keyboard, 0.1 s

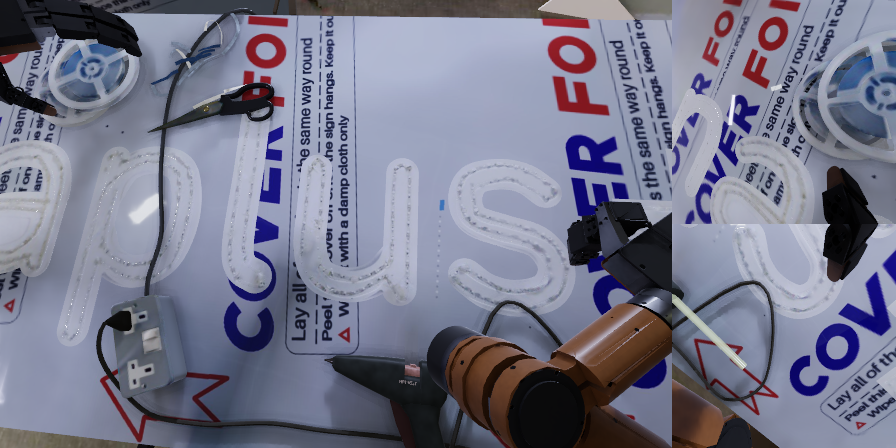R 364 483 73, 1 100 -1, -100 1 7, 150, tips -94 -46 167, -184 -207 115, -161 -231 111, -37 -91 43, -19 -109 35. L -527 488 402, -19 97 -15, 38 21 90, 151, tips -94 46 167, -183 207 115, -160 232 110, -37 91 42, -19 109 34. Camera 558, -7 97 25, 100 7 0

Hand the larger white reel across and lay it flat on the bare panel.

L> a1 f4 w1
